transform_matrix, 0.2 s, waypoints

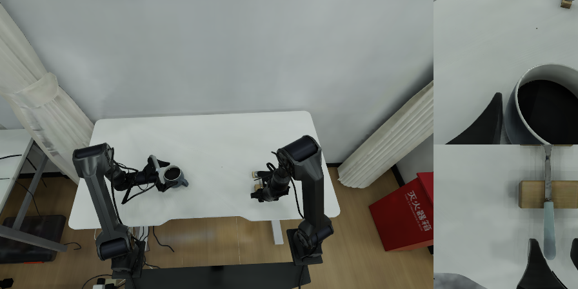R 208 -223 54, 21 1 -98, 3 -100 -1, 36. L 330 186 81, 31 -82 -48, -93 -38 4, 100. Camera -144 -4 1079, 52 -2 -85, -6 -100 -1
right matrix: 0.976 0.035 0.213 0.208 0.033 -0.999 0.014 -0.223 0.214 -0.007 -0.977 0.054; gripper: 0.036
left matrix: 0.212 -0.925 0.315 0.330 -0.432 -0.378 -0.819 0.186 0.877 0.038 -0.480 0.081; gripper: 0.100

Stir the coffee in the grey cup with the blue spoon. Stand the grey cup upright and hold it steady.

right matrix: 0.976 0.044 0.215 0.214 0.041 -0.999 0.015 -0.220 0.216 -0.006 -0.976 0.046
left matrix: 0.200 -0.927 0.317 0.331 -0.441 -0.374 -0.816 0.185 0.875 0.024 -0.484 0.080
